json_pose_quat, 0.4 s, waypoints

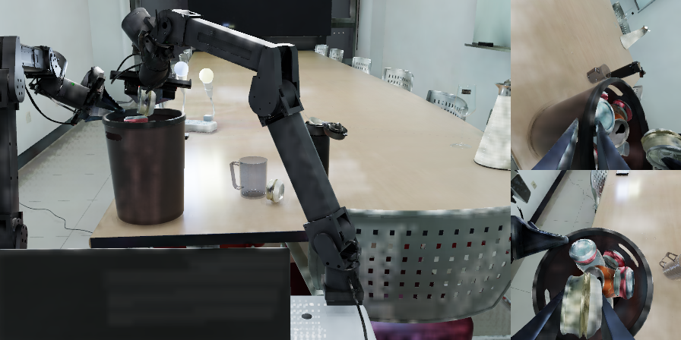R 349 96 291, 69 30 -66, 25 -95 -18, 34. L 438 190 244, 37 -80 -46, -41 -59 70, 19. Camera -854 -151 488, 96 0 -29, 0 -100 -1
{"right": {"position": [0.349, 0.096, 0.291], "rotation": [0.134, -0.907, -0.078, -0.391], "gripper": 0.034}, "left": {"position": [0.438, 0.190, 0.244], "rotation": [0.441, 0.850, -0.099, 0.270], "gripper": 0.019}}

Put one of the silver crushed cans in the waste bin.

{"right": {"position": [0.345, 0.126, 0.250], "rotation": [0.130, -0.923, -0.088, -0.352], "gripper": 0.027}, "left": {"rotation": [0.441, 0.850, -0.098, 0.271], "gripper": 0.015}}
